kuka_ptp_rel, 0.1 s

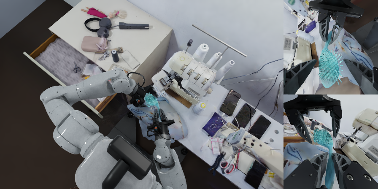R joints -103 -49 44 -130 -4 23 -8, 315 35 98, 71 62 -34, 71 -59 40, 15. L joints 89 -33 -74 -126 12 7 -65, 330 107 109, 23 -59 -78, -83 30 -47, 78. Camera 94 -16 1044, 24 19 -95, 62 -78 0

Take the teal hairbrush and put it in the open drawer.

R: GRIP(0.0)
L: PTP_REL {A1 -0.17, A2 -0.09, A3 0.11, A4 0.16, A5 0.04, A6 -0.04, A7 -0.04}
L: GRIP(37.9)
